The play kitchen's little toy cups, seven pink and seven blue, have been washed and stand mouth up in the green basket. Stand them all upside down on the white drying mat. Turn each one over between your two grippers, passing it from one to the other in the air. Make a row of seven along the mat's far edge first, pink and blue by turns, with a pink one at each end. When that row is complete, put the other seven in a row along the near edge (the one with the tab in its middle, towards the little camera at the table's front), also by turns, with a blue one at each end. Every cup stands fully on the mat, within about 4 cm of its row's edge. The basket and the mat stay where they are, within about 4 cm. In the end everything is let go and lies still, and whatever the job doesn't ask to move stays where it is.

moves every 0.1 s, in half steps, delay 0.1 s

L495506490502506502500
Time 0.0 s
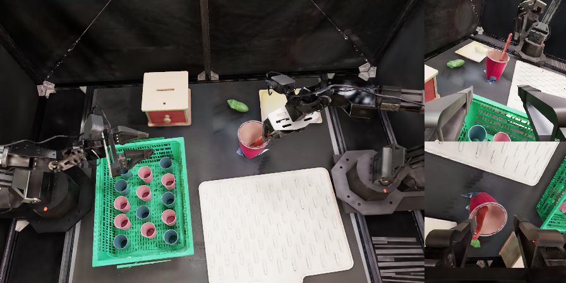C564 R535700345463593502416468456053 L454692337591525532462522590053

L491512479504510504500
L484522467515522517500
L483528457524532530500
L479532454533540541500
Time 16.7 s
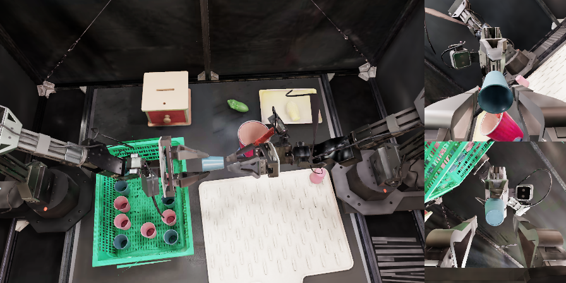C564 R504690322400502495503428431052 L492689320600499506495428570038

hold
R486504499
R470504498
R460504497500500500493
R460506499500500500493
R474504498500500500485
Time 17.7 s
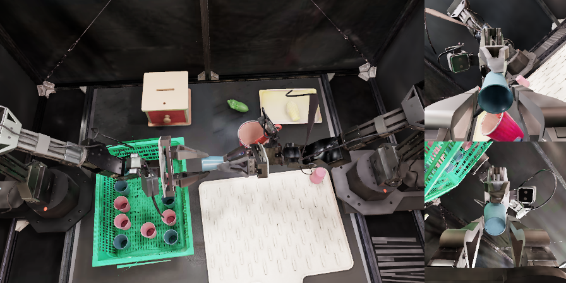C564 R498690322400502495503428431031 L492689320600499506495428570038

R494504502502500500494 L500502500500500500507
R518502503502500498494 L488502499500500502511
R540502505502500498504 L474502498500500502506
R587518510515500481500 L444504500499498510505
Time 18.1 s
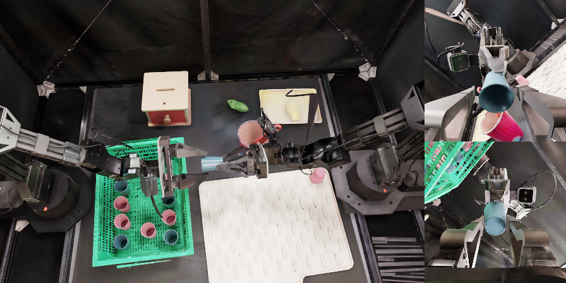C564 R499690322400502494503428431031 L490689320600499506495429570052

R623534517529500464500 L420508502499498518500
R643550523544498451500 L411518506498496532500
R643560525552496444500 L413526512497494544500
R637568524551490440500 L417534516496494550500
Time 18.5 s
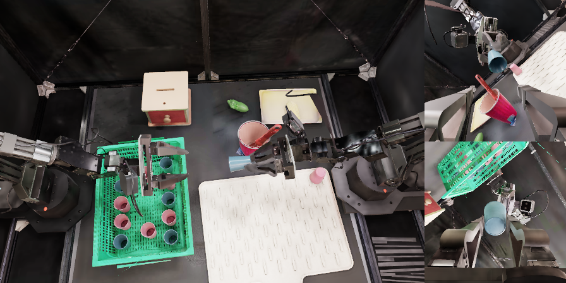C564 R521694324404527496489449414031 L475690321599515508505429570052

R633572522545488437500 L420540520494492554500
R623574521541484435500 L422544522494490558500
R613572522537484435500 L424544523492490560500
R597568517529482430500 L430538523491490562500
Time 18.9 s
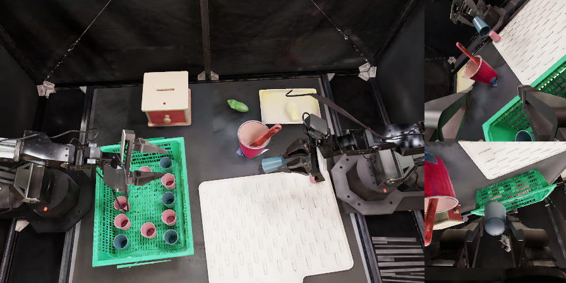C564 R543705327421561499486480403031 L461697324587547511525436573052

R585556514523482430500 L434536523489488565500
R577564516517486429500 L440538522487488567500
R573572513511488427500 L444538520487490569500
R549584510505494428500 L453542519485490563500
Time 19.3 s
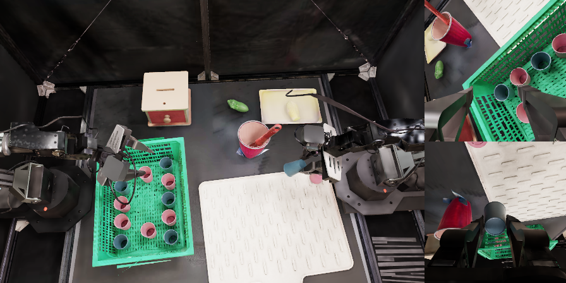C564 R559717330458591501493498400031 L448705328557581512544458579052

R529590508501498432500 L457544517488490557500
R514572505500502450500 L473538512491492539500
R508552503499502466500 L487534507494496526500
R502526502499502482500 L500518506497498514500
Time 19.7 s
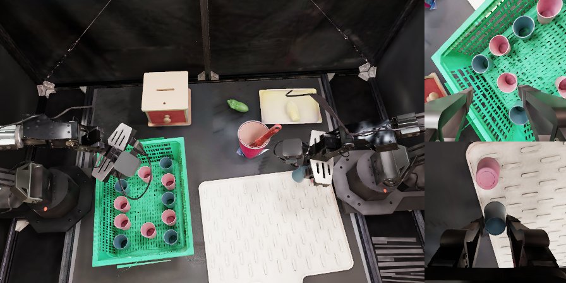C564 R562728330483599501494500400031 L443711330538592509549472582052

R502512502499504492500 L504506506498498506500
R502506502 L506500504
R502504502 L508500505
R502504502 L506500502
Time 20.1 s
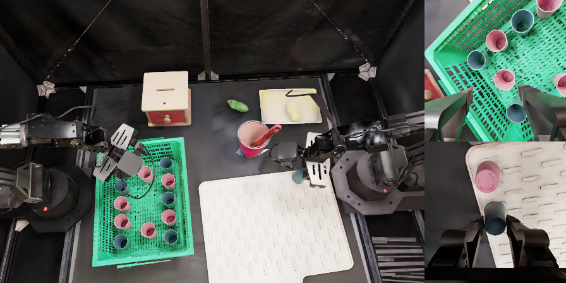C564 R562729330486599501494500400031 L442712330536593509549474583052

R502502502 L506498502
L506498500
hold
hold
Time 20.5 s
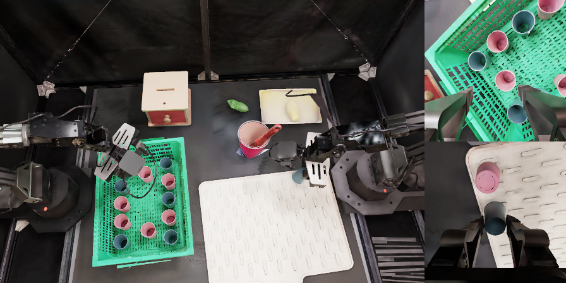C564 R562729330486599501493500400031 L443712330536593508549474583052

hold
hold
R502510500498498496500 L500512500500500506500
R506520500495498492500 L500524500499500512500
R504524500493498491500 L496558500496500526500
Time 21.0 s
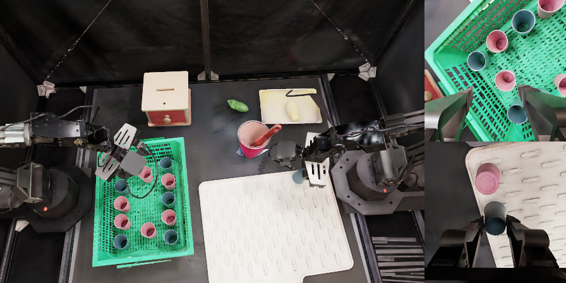C564 R562731330490599499493498400031 L443715330530595508550477583052

R502526502491500491500 L496582498493500536500
R504524500493500491500 L496586498493500536500
R504518500494500494500 L498578498494500534500
R502510500496500496514 L498560498494500524500
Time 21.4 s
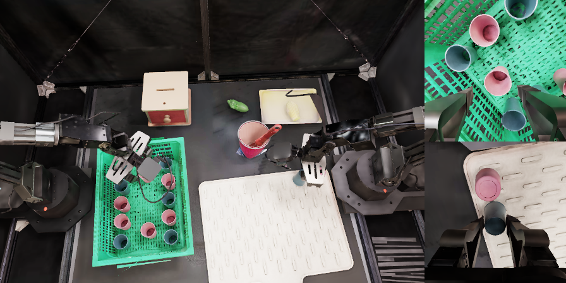C564 R563735331495600495493494400032 L443730330509599504553492584052

R502506500 L498546498497500518500
R502504500498500500511 L498530498497500512500
L500522498497500510500
R500492498502498506500 L500512498500500506489
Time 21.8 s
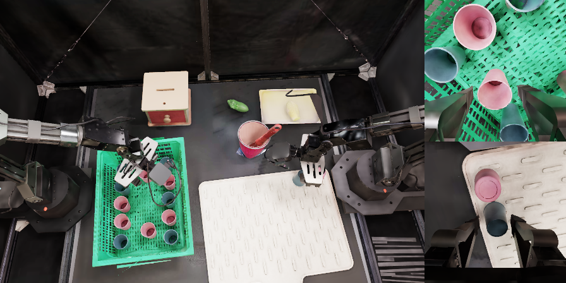C564 R563735331495600494492493401045 L443736330501600502554498584050

R502484498501498510500 L498504500500500502489
R502462500504498524500 L496500500500500500483
R502446498505498536500 L498500498500500500489
R490436495504502550507 L498486498502500494493
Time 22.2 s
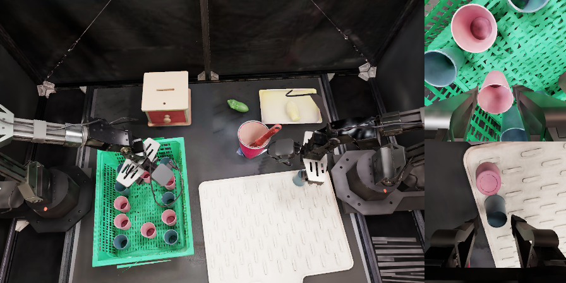C564 R561729331481598496493494400045 L443736330501600502554498584039

R478436492504504558507 L498470500503500488493
R467442490501510562500 L500432498506500470493
R461450487497512562500 L496404498509502459490
R453454487491514562500 L508396495514502443490
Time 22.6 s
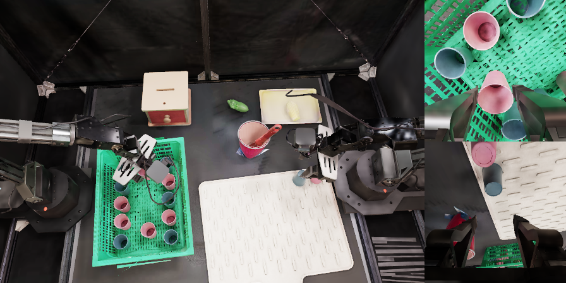C564 R555717330445584499490493401052 L444726331516599505552487584039

R449454488487514561500 L519404491515504433490
R441454488480516559500 L533422486515508427490
R433454485476516554500 L539432485516508425490
R425452484468516552500 L554440480516510425490
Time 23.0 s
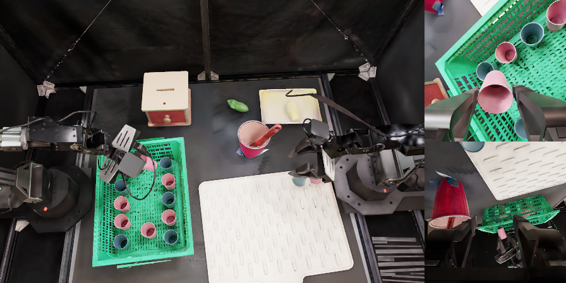C564 R542706328416554499484474405052 L450708329561578513540455580039

R419452482464514548500 L564442479516512425490
R415454482461512545500 L578444476514512425490
R411456481461508545500 L590442473511514427490
R407454477463502545500 L601448469509514430490
